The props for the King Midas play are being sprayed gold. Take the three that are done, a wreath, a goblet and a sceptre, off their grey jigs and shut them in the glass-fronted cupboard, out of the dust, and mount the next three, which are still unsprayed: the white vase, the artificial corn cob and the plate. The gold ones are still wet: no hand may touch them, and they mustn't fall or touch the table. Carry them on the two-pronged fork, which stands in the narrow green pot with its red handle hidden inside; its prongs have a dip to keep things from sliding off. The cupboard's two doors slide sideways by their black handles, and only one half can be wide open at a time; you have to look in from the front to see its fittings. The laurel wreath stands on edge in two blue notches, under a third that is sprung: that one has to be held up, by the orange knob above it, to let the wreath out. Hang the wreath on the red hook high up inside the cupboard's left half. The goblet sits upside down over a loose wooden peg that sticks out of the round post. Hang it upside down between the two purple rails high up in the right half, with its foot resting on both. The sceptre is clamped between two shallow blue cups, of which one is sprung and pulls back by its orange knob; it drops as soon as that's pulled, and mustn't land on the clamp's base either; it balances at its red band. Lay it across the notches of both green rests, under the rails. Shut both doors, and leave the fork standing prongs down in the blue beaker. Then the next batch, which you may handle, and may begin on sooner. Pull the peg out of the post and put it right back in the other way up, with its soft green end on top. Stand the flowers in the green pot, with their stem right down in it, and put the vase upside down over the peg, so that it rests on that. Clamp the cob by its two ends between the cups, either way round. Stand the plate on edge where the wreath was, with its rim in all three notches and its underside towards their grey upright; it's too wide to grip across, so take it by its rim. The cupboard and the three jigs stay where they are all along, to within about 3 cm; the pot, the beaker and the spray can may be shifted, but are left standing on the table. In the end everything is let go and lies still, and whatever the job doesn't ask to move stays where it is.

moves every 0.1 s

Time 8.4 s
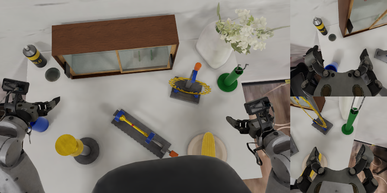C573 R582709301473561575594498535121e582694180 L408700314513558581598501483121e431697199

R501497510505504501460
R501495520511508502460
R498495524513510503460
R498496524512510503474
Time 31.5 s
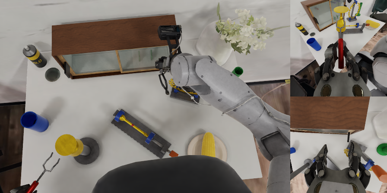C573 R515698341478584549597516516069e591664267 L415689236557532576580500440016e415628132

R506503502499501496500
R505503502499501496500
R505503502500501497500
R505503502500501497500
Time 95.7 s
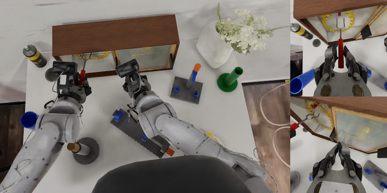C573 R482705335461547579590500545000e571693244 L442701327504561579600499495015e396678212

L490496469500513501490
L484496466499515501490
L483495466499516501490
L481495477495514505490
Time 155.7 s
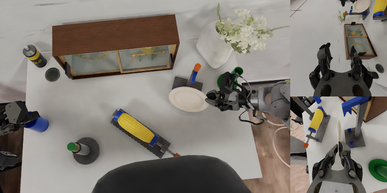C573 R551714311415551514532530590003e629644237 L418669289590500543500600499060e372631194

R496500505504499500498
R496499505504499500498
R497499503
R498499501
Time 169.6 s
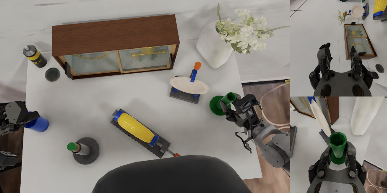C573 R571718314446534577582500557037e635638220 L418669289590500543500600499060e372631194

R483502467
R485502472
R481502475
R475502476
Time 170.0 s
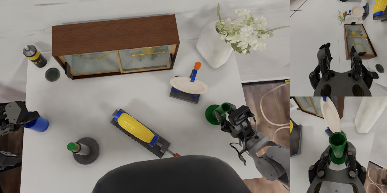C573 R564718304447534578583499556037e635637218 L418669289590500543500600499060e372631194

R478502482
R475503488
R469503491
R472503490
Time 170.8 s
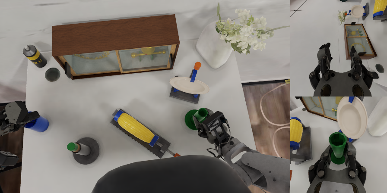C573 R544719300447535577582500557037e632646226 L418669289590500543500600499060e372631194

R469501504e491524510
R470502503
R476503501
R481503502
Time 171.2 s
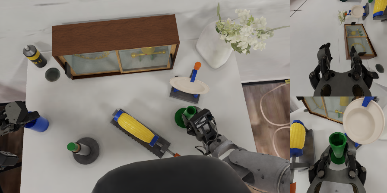C573 R535719302447535577582501557037e630652229 L418669289590500543500600499060e372631194

R485503501
R487503501
R489503501
R491503501
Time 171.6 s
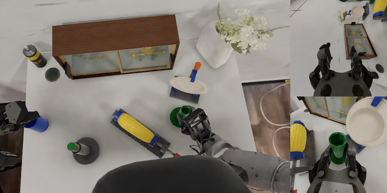C573 R530721303446535577582501557037e627656232 L418669289590500543500600499060e372631194

R494501500
R497503500
R498505500
R498506499
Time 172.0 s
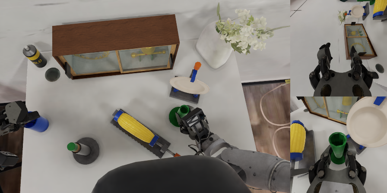C573 R530722303447535577582500557037e627657233 L418669289590500543500600499060e372631194

R498506498
R498505497
R498503497500499500533
R498502497500499500533
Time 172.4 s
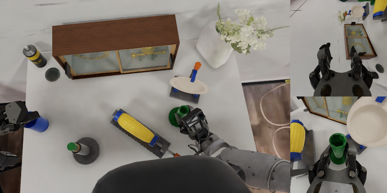C573 R529722304446534577582500557049e626658233 L418669289590500543500600499060e372631194

R498502497500500499530
R499504497499500499511
R499504496
R499504497
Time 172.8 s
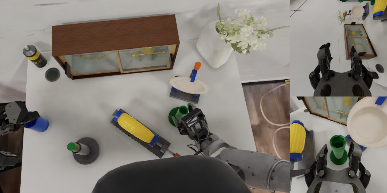C573 R529722304446534577582500557069e626658233 L418669289590500543500600499060e372631194

R500505497
R500505497
R500505497
R500505497
R500504497
R500504497
R500503497
R500503497
R500503498
R500502498
R500502498
R500502498
R500502498
R499502498
R499502498
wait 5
R510485487
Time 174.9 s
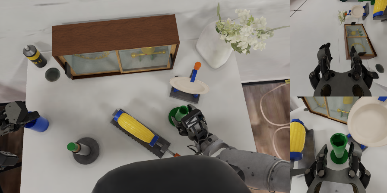C573 R529723303446535577582500557069e626658233 L418669289590500543500600499060e372631194

R520470473500500501500
R526470486496501507500
R525478504492503512500
R525479521493504514540
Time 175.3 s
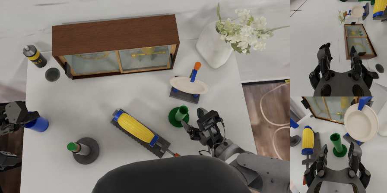C573 R536714297444535575582513556069e632647225 L418669289590500543500600499060e372631194

R522480524493504515540
R524482526492504515540
R524481526492504516521
R525481527492504515509
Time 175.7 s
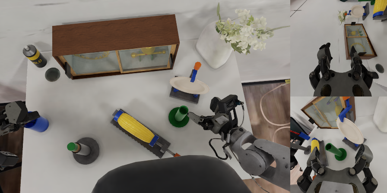C573 R544706306438531572577543548119e634640222 L418669289590500543500600499060e372631194

R525481526492504515500
R527481526492504515500
R529481526492504515500
R520487518496503509500
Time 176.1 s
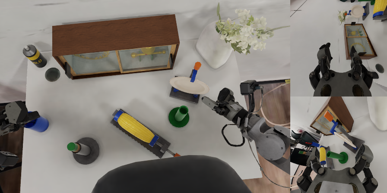C573 R553700315436526572568564537119e635637220 L418669289590500543500600499060e372631194

R521487517496503508500
R524485518493502512500
R524486519496503509500
R524486518496503509500
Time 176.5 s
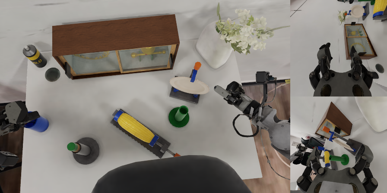C573 R560697320434524572560574530119e635636219 L418669289590500543500600499060e372631194

R526485518494502512500
R527485519495503509500
R527485519495503509500
R528483519495502511500
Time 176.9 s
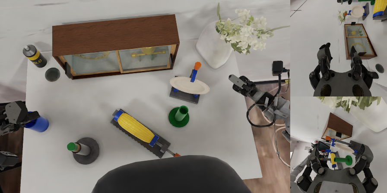C573 R568692326432521571548585521119e635635219 L418669289590500543500600499060e372631194

R530484519496503510500
R529484519495503510500
R530484519494503511500
R532483520495503511500
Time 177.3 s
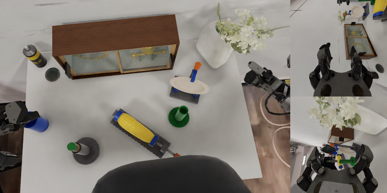C573 R580687333432517571534593511119e635636220 L418669289590500543500600499060e372631194

R532484519495503510500
R532484520495503510500
R529484518496502510500
R519489513498502506500
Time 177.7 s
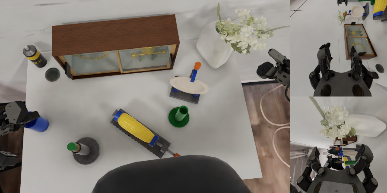C573 R591682339431512572520598502119e634638223 L418669289590500543500600499060e372631194

R515491511498502505500
R514491509497501506500
R516490510498501505500
R513491509499501504500
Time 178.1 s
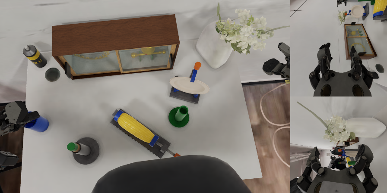C573 R597679343432511572512599497119e634639225 L418669289590500543500600499060e372631194

R510492507499501503500
R507494505499501503500
R506494505
R506495505500501502500
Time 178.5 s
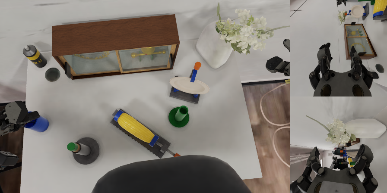C573 R600678344432510573509599495119e633640226 L418669289590500543500600499060e372631194

R506494504e499506500
R505495504499501502500e499506500
R505498503
R504499502
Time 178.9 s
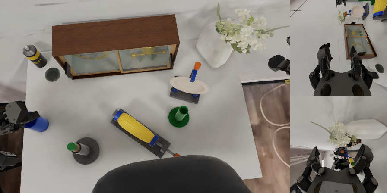C573 R602677346432510573507600493119e633642227 L418669289590500543500600499060e372631194

R502497501
R501498501
R501498501
R501498501
R501498501
R501497501
R501497501
R501497501
R501498501
R501498501
hold
R500498500
R500498500
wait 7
R491501511
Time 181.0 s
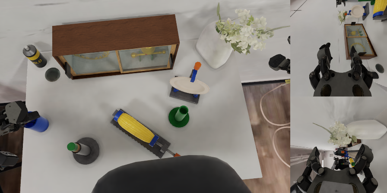C573 R602676346433509573507600494119e633642227 L418669289590500543500600499060e372631194

R482502523
R483500517
R485499516500499502500
R487501517
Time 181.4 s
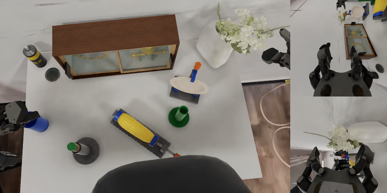C573 R596677353433509573506600493119e631646232 L418669289590500543500600499060e372631194

R483501518
R490500511
R492500509
R493501509
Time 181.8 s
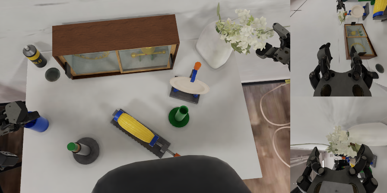C573 R592677358432509573506600493119e629648236 L418669289590500543500600499060e372631194

R491501509
R493501508
R494501507
R495501506
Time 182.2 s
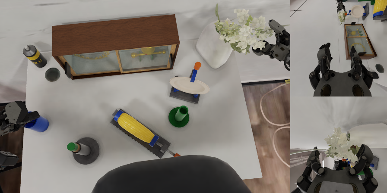C573 R590677361432508573505600494119e627650239 L418669289590500543500600499060e372631194

R495501505
R496501505
R495501505
R496501503
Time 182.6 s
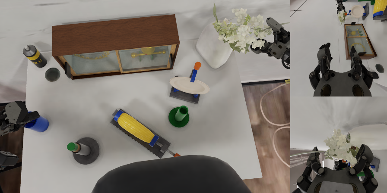C573 R589677362432508573505600494119e626650240 L418669289590500543500600499060e372631194

R498501501500500500460
R499501500500500500460
R499501500500500500460
R499502500500500500460
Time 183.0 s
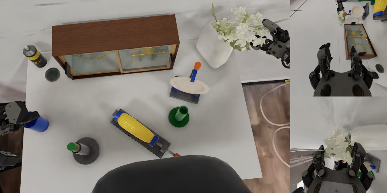C573 R589677363433508573505600494086e626650240 L418669289590500543500600499060e372631194

R499503500499500500460
R499503500499500500460
R498503499499499500460
R498503499499499500460
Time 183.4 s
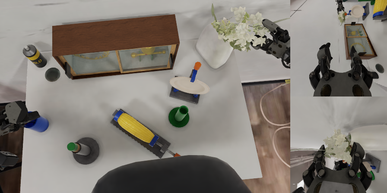C573 R589677363433507574505600494082e626650240 L418669289590500543500600499060e372631194

R498503499499500500460
R498503500
R498503499
R499503499
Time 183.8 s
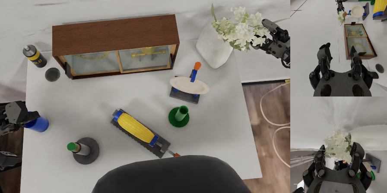C573 R589677363433507574505600494081e626650240 L418669289590500543500600499060e372631194

R499504499
R499504499
R499503499
R499503499
R499504499
R499504499
R499503499
R499503499
R499504499
R499504499
R499488499
R499471498
R500459498
R502455499
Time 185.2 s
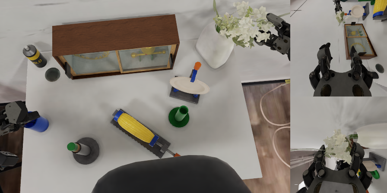C573 R588668362433509573505600493081e628647238 L418669289590500543500600499060e372631194

R502457499
R501456499
R501457499
R501456499
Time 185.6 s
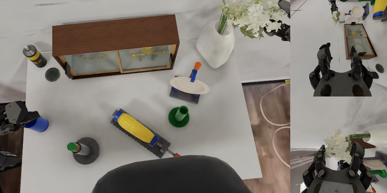C573 R589651362433509573505600492081e630643236 L418669289590500543500600499060e372631194

R501456500
R501456500e499498503
R501457499e499499504
R499457498
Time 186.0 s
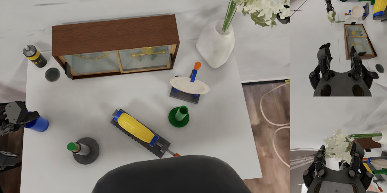C573 R590634361433509574505600492081e630641236 L418669289590500543500600499060e372631194

R499467488501497500490
R500472478502495501490
R504486470500495501490
R505494465500495501490
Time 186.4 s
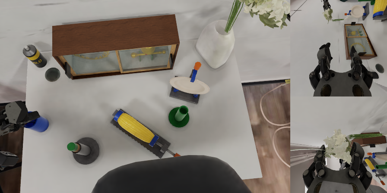C573 R589625352428506569504600494081e632638232 L418669289590500543500600499060e372631194

R504500470500496500490
R503502469499495500490
R501502465499494500490
R502503472500496500490
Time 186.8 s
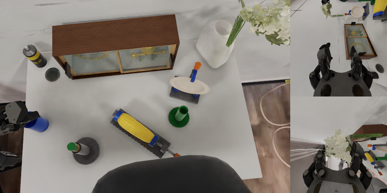C573 R590624339423505564503600495080e635633222 L418669289590500543500600499060e372631194

R497506473500496500490
R492509468499495501490
R494508475498496500490
R491510476498497499490
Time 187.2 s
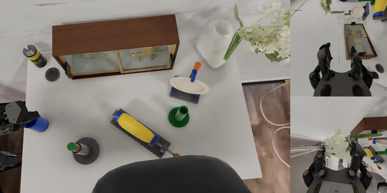C573 R587626329419504559502600495080e636628213 L418669289590500543500600499060e372631194

R485511473500496501490
R487512477499497500490
R485514479498497500490e498483485
R480513477500496501490e497482485
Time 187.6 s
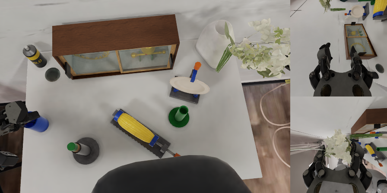C573 R581629320417503555501600496080e636623206 L418669289590500543500600499060e372631194

R481516479499497500490
R482516479498497500490
R479515476499497500490
R481513479499497500490
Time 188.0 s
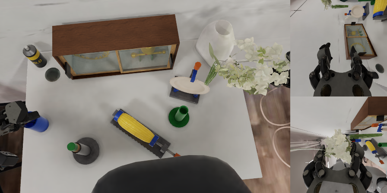C573 R574633312415503552501600496080e635618202 L418669289590500543500600499060e372631194

R481513479499497500490
R481513479499497501490
R481513480499497501490
R490509488
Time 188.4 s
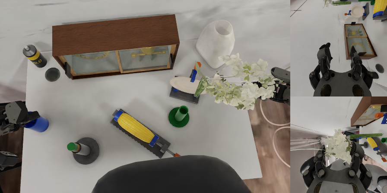C573 R566638303412502548500600496080e634616198 L418669289590500543500600499060e372631194

R492507490499498500490
R492507490
R491507490
R493506492500499500490
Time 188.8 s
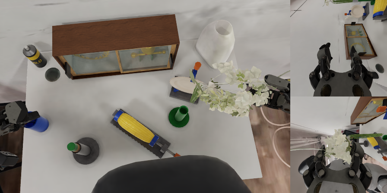C573 R563640300411502547500600496080e633615197 L418669289590500543500600499060e372631194

R494505493
R495505494
R496504495499499500490
R496504496
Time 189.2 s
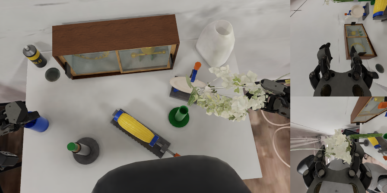C573 R561641298411502546500600496080e633614196 L418669289590500543500600499060e372631194

R496504496
R496504496
R498503497
R499502498
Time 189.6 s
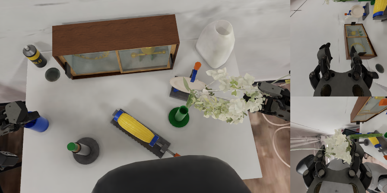C573 R560642297411502545500600496080e633614196 L418669289590500543500600499060e372631194

R500502499
hold
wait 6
R501506500499500502490
R502511501499500503490
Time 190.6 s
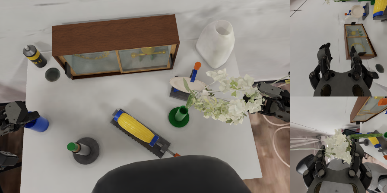C573 R560643296411501545499600495080e633614196 L418669289590500543500600499060e372631194

R502514501498500504490
R501514500498501504490
R500516500498501503490
R500519500
